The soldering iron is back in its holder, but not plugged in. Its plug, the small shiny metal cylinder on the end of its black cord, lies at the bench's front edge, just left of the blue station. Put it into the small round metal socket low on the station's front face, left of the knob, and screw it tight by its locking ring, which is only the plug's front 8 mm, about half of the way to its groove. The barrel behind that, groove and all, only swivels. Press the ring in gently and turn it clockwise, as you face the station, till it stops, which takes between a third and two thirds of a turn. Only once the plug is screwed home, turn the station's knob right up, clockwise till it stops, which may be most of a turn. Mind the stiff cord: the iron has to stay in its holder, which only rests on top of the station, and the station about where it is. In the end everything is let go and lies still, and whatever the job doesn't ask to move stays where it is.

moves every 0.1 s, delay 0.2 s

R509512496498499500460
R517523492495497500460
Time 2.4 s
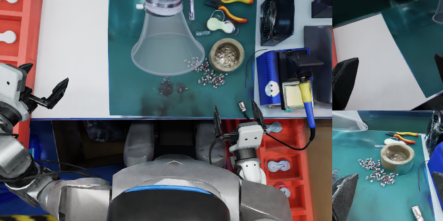C588 R538655255489532594599500512083e544621169 L434636271534562571592495460083e427631208

R518522492495498500460
R520521492496499500479
R520521492496499500491
R520522492496499500500
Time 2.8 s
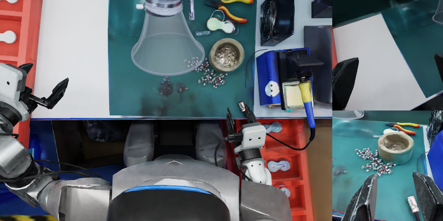C588 R542662253486536592599500516030e547622171 L434636271534562571592495460083e427631208

R515514494
R513512495498500499500
R513511496498500499500
R513511496497500499500
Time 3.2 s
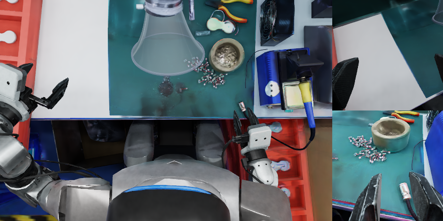C588 R546668251484539590598500518029e549623172 L434636271534562571592495460083e427631208

R512509496
R511508496
R511507497499500500500
R511506497
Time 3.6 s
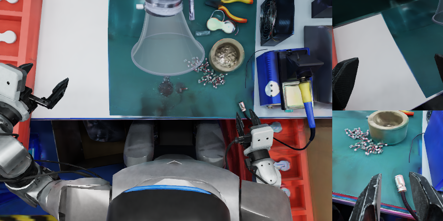C588 R549672250483542589598500519029e550624173 L434636271534562571592495460082e427631208

R511506497498501500500
R510505497
R508503498
R507502499
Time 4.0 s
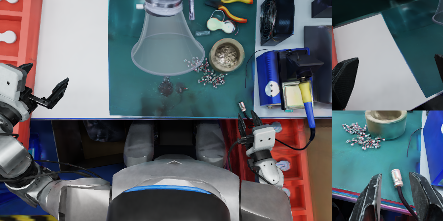C588 R550674249482543589598501520029e551625174 L434636271534562571592495460082e427631208

R506500500
R506499500
R506499499
R506499499
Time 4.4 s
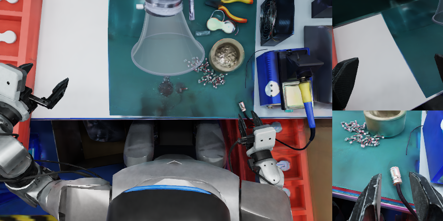C588 R551675249482543588598501519029e551625174 L434636271534562571592495460082e427631208

R504500499
R503500499
R502501499
hold
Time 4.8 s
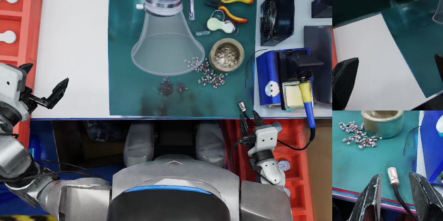C588 R552674249483543589598501519029e551625174 L434636271534562571592495460082e427631208

hold
hold
hold
R499502502500498500500
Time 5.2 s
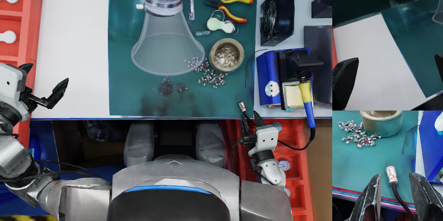C588 R552674249483543589598501518029e551625174 L434636271534562571592495460082e427631208

R499504504501496500500
R498506506501495500500
R498506506501495500500
R499505504501496500500
R498506504501496500500
